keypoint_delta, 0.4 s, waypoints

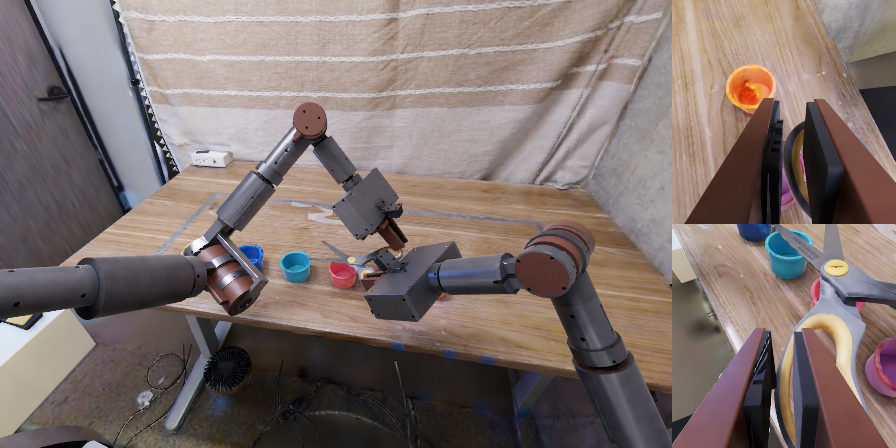R 63 420 405, -57 62 54, 67 -3 74, 8. L 125 411 511, 62 70 -35, -48 -2 -88, 10. Base. Head 20 36. Camera 558, 0 58 81, 100 0 0

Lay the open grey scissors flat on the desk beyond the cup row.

R499493499506499506495500494 L499494500502500504497500496 B500500500
